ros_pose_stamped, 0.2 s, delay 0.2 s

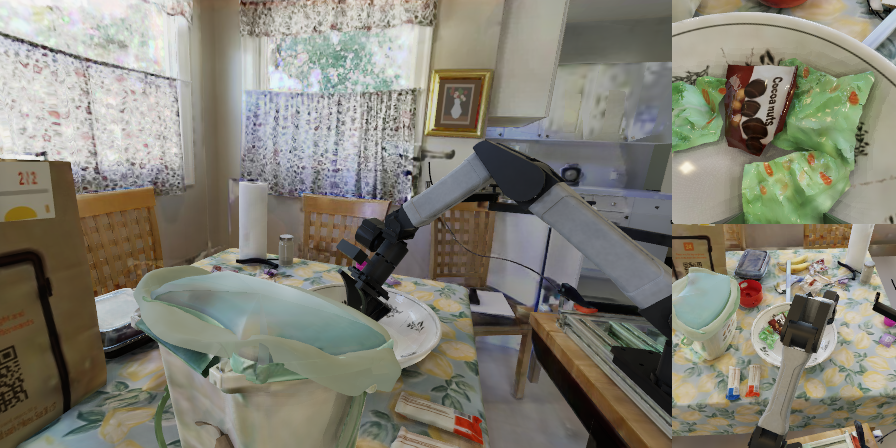R 459 -225 31, 53 36 -77, 53 -85 -3, 66. Camera 423 456 405, 14 -97 -22, -99 -16 5
pose: {position: {x: 0.4591, y: -0.2252, z: 0.0310}, orientation: {x: -0.905, y: -0.253, z: -0.323, w: 0.108}}
gripper: {position: 0.0658}

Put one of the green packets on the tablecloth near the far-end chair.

pose: {position: {x: 0.4695, y: -0.2336, z: 0.0732}, orientation: {x: -0.898, y: -0.262, z: -0.344, w: 0.085}}
gripper: {position: 0.0604}
